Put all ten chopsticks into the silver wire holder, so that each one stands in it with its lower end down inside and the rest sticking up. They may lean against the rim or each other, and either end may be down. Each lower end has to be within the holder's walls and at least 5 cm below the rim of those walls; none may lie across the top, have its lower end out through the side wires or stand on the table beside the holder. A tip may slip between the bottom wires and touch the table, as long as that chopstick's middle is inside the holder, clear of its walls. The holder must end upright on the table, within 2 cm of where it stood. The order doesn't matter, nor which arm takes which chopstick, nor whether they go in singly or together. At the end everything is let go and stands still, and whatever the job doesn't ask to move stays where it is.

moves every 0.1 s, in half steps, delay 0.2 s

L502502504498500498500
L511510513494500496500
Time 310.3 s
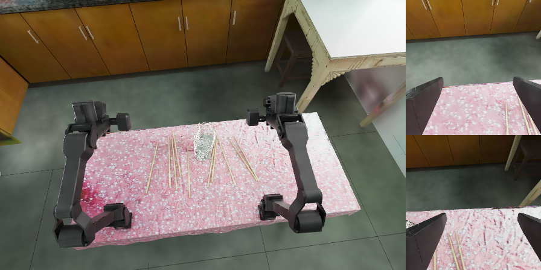C562 R560672372495564576600501506086 L407670363496563578600500505087

L524520526487502491500
L535532539481502487500
L548546549473500486500
L560558552469500484500
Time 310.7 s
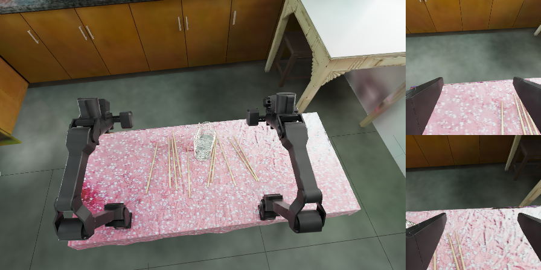C562 R560672372495564576600501506086 L411674368500569572600495504087

L572570553465500485500
L580582552461498487500
L588592545457496489500
L591600535457494491500
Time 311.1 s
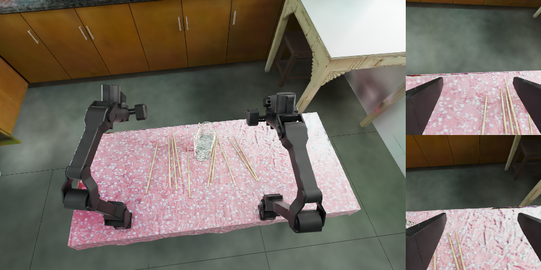C562 R560673372495564576600501506086 L425689378507585552599487508087

L590606525460492495500
L587608515460492499500
L587606505462494503500
L578602496466494505500
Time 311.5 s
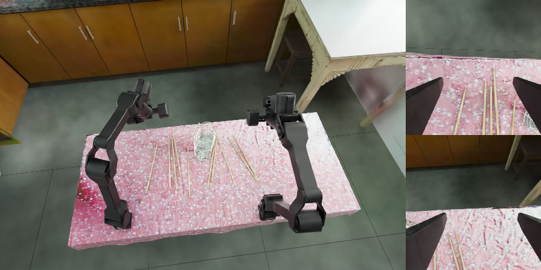C562 R560673372495564576600501506086 L443710383508596525598488517087

L566590491472494506500
L553574488478496506500
L537554489484496505500
L521532492490498505500
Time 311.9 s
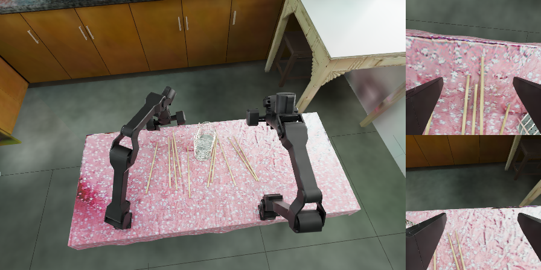C562 R560673372495565576600501506086 L457729381503600505597496522087

L510512497
hold
hold
hold
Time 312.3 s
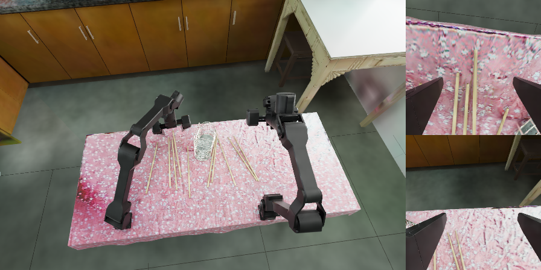C562 R560673372495565576600501506086 L459734379501600500597499524087

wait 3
R494514504494498498500
R481554511480492496500
R465608515461484491500
R450652508443478486500
R441678492433472483500
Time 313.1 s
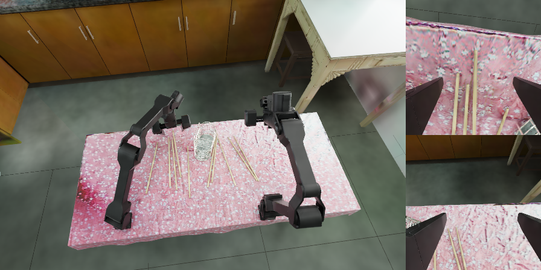C562 R556683374494574567599499511086 L459733379501600500597499523087

R442682472430470481500
R450672456432470479500
R462646445438472481500
R472612446451478484500
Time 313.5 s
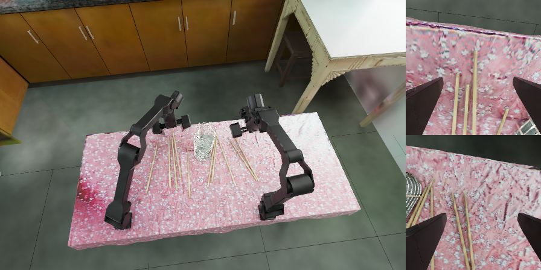C562 R545718369496597524595496532086 L459733379501600500597499523087

R485566465471486490500
R495526484490494497500
R502504496
hold
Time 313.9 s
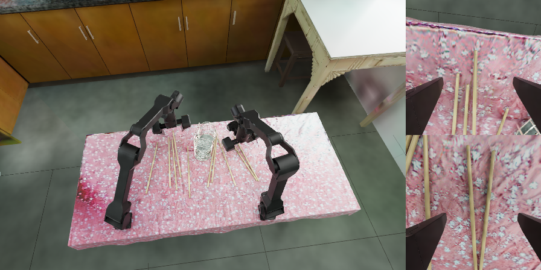C562 R542733361502600501590498543086 L459733379501600500597499524087

hold
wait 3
R500502502500500500461 L500502502500500500460
R498506500500500500461 L498506502500500500460
R498508500498500500476 L498506502500500498460
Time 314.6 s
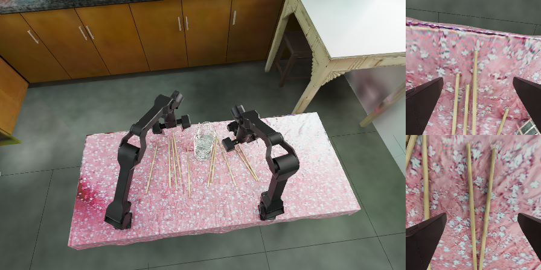C562 R542732361502600501590498543079 L459733380501600500597499524079

R498508500 L496510502500500500469
R500508500500500500508 L498508502500500500491
R498508500 L498508502
R500508500 L500508502498500500505
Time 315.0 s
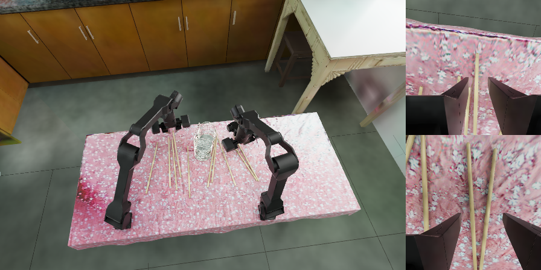C562 R542734361502600501590498543048 L459734380501600501597499524019

R500508498 L498508504
R500510498 L498508502
R498510498 L500508500
R498510500 L502510500
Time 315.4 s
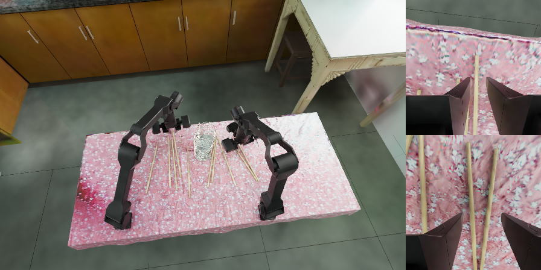C562 R541735361502600501590498543046 L459736381501600500597499524019

R500510500 L500512500
R500510500 L500512500
R500510500 L500512498
R500512500 L498512500
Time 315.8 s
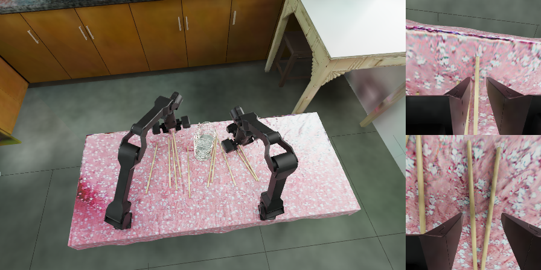C562 R541737361502600501590498543046 L459738381501600500597499524019

R500510500 L500512500
R500510498 L500512500
R502510498 L500510498
R500512498 L500510500
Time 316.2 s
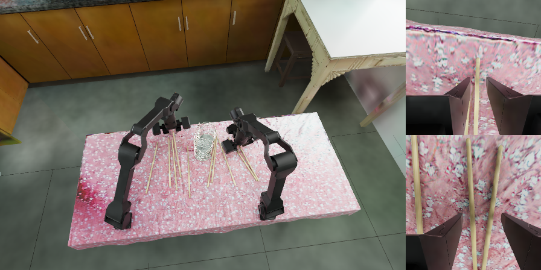C562 R541738361502600501590498543046 L459739381501600500597499524019

R500510500 L500512500
R500510500 L500510500
R502510498 L500510498
R500510498 L500512498
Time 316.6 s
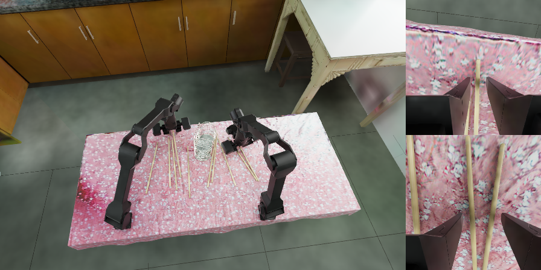C562 R541740361502600501590498543046 L459741381501600500597499524019

R500510500 L500512500
R500500500 L500500500
R500500500 L500500500
R498500498
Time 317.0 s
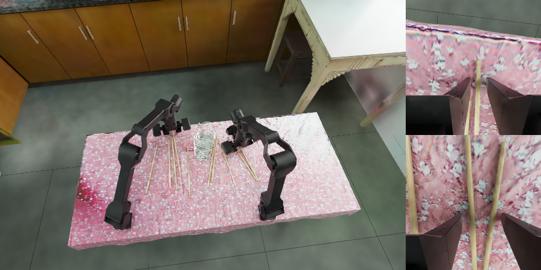C562 R541741361502600501590498543046 L459742380501600500597499524019

hold
L500508498
L500510500
L498508500
L500500500
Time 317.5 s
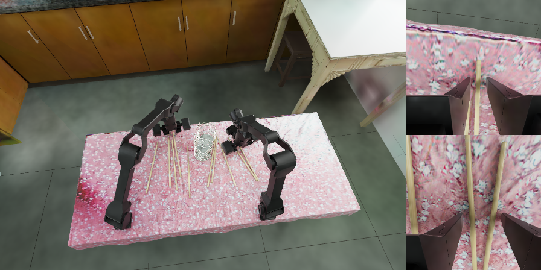C562 R541741361502600501590498543046 L459742381501600500597499524019

L500500500
hold
hold
hold
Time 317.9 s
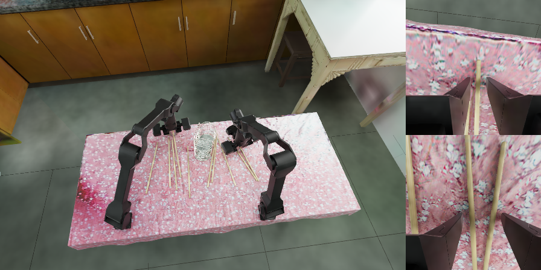C562 R541741361502600501590498543046 L459742381501600500597499524019

R500498500 L500502500
R500494500 L500496500
R500496502500500500460 L500498500502500500486
R500500500500500500460 L500498500502500500486
R498498502500500500469 L500502500500500500493
R500500498500500498490 L498486502
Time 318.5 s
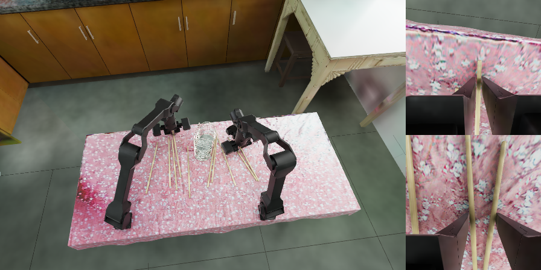C562 R541741361502600501590498543011 L458742381501600500597499524003

R500498502500500500492 L500494498
R500500500500500500492 L500496500
R500500500500500500492 L500496500
hold
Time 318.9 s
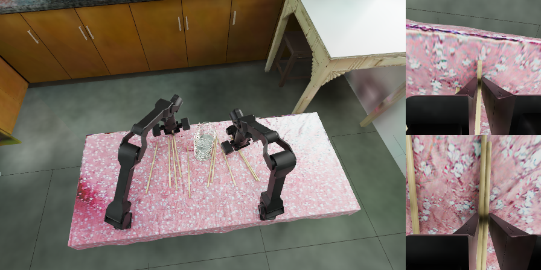C562 R541741361502600501590498543009 L458741381501600501597499524003

R500476500504500502492 L498468498504500498497
R500452502508500503492 L498436496510500495497
R494426502516498505492 L495404484515502493497
R490416505521500508492 L490392473519502493497
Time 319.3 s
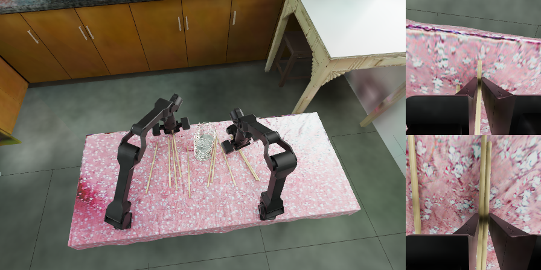C562 R541736361501600504590498543009 L458735380502600503597497523003

R485412507523500510492 L499390462521508492497
R485414507521500512492 L511392459523512490497
R485416507521500514492 L535396463523520490497
R485420507521500516492 L550398468523524490497
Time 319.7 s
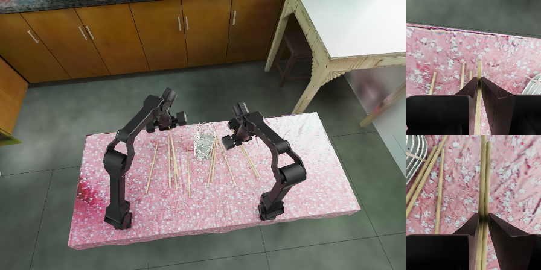C562 R539720362494598518590497543009 L458714374509598517598488518003

R483422507523500518492 L560400477525526490497
R482420505526500520492 L563398485527526490497
R484424505526502520492 L562402495527526488497
R486424507526502520492 L562404499529526488497
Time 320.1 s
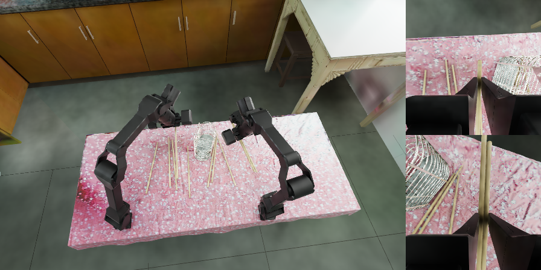C562 R536704364483593533590502543009 L470694370520593532598480498003

R486430507528500520492 L563410507531524488497
R486434505528500522492 L561414513531522488497
R488440503528498522492 L558418518531522488497
R488442503528498522492 L556426520533520487497
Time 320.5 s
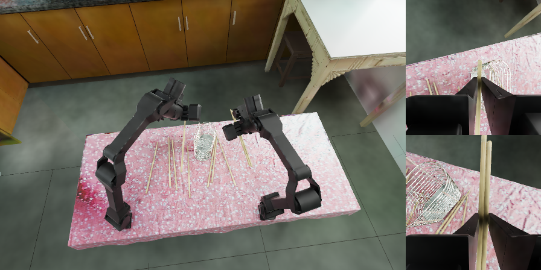C562 R533690366471582549590507543009 L483676371535582545593474476003

R488446503530498522492 L554430520535518487497
R490450503530498520492 L550436520535516487497
R490454503530498520492 L544440521535514487497
R492458503530496520492 L542446521535514487497
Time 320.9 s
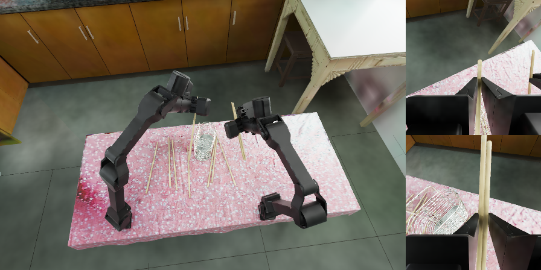C562 R531680367459565564589511545009 L494662375548567556586474457003

R494466500527496518492 L533454516533512487497
R494472500523496514492 L525462512529510490497
R496474500525496514492 L523464510531510490497
R494472500529496518492 L525464510535510489497
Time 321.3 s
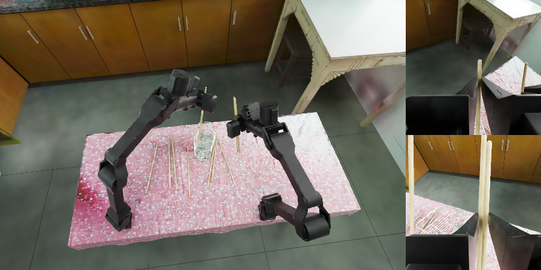C562 R530673367451546574586513549009 L501654379558548565580478445003

R496472500533496518492 L519464507537508487497
R496474498533498516492 L514466505539506487497
R498476498533498512492 L510464503539504489497
R500470498533500512492 L508460501539504489497
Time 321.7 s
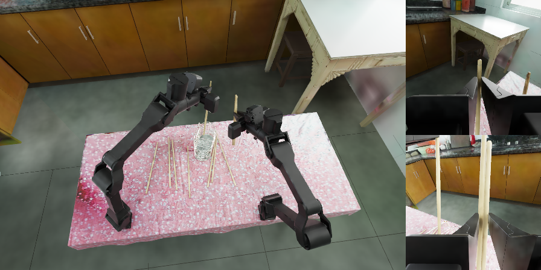C562 R529668368445524580583512554009 L506647381566526571575487435003

R500482498519500509492 L502476500524502494497
R500494498506500504492 L498490498508500497497
hold
hold
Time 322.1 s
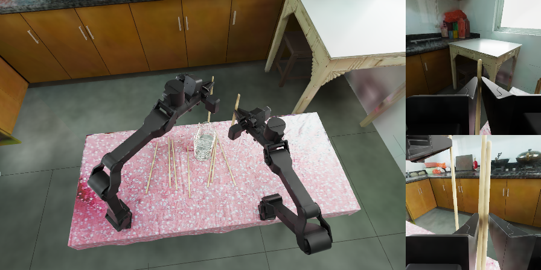C562 R529665368444509582583509555009 L507642382568510573573495432003

hold
hold
L500512500500500500509
L498522500
L500528498
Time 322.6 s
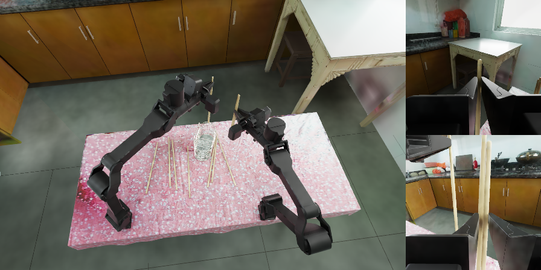C562 R529665367444509582583509555009 L507643381568511573573495432003

L500528498
L498526498
L498526496
L500526496
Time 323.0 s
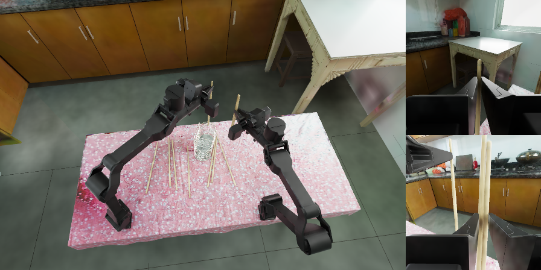C562 R529665367444509582583509555009 L507649381568511573573495432004

L500526496
L500526498
L500526496
L498526498
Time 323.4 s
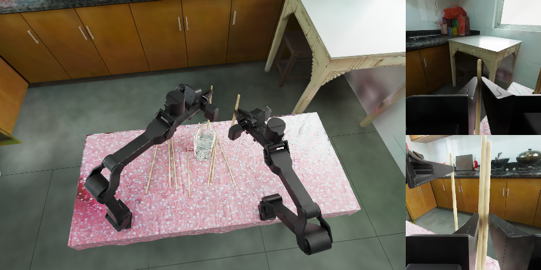C562 R529665367444509582583509555009 L506654380568511573573495432004

L500526496
L498524498
L500526496
L500526496
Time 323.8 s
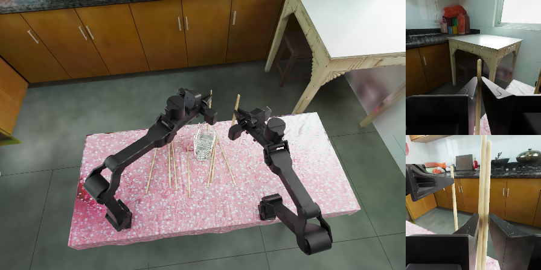C562 R529665367444509582583509555009 L506660380568511573573495432004

L500528496
L498528498
L498528498
L498528498
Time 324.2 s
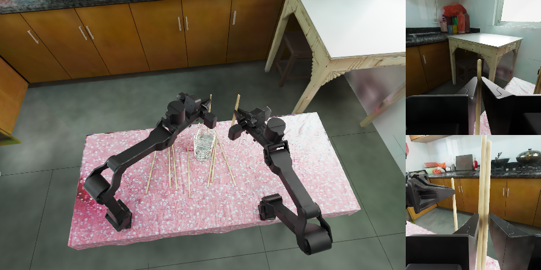C562 R529665367444509582583509555009 L506665379568511573573495432004

L498528498
L500528498
L500530498
L500528498
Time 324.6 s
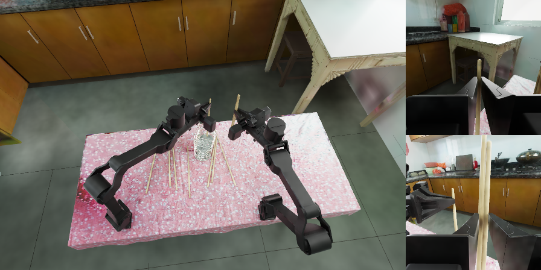C562 R529665367444509582583509555009 L505671378568510573573495432004

L498528498
L498530498
L500530498
L500518498500500500523
